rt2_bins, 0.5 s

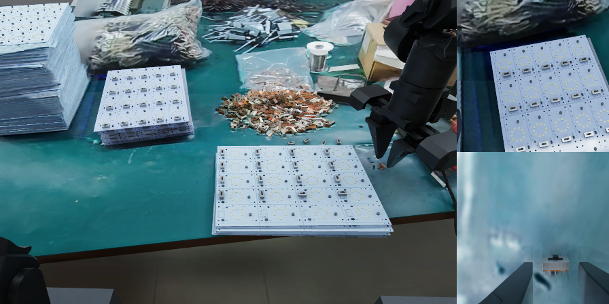R 290 -238 24, 0 0 -100, -92 -39 0, 20. L 357 234 270, 76 0 -65, 0 -100 0, 86. Camera -92 18 364, 75 2 -66, 3 -100 0

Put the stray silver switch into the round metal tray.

0 128 128 122 128 128 128 195 128 128 128 128 128 128 0
